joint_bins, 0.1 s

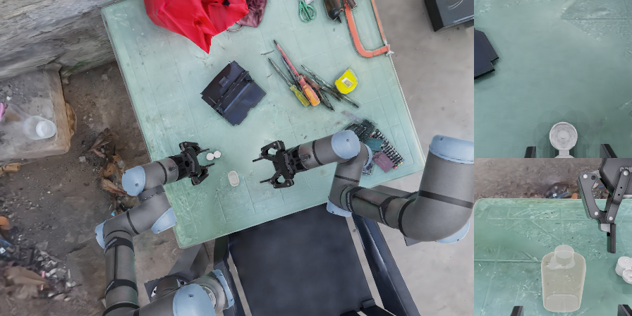R joints -33 -112 -136 28 116 -21, 315 29 121, 0 82 -58, 100 -1 0, 64. L joints -83 -100 -136 -40 50 99, 405 169 50, 0 -65 -76, -100 1 0, 46. Camera 382 38 1694, -1 3 -100, -32 -95 -2

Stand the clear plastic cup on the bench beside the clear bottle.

128 128 128 128 128 128 186 128 131 129 124 128 129 131
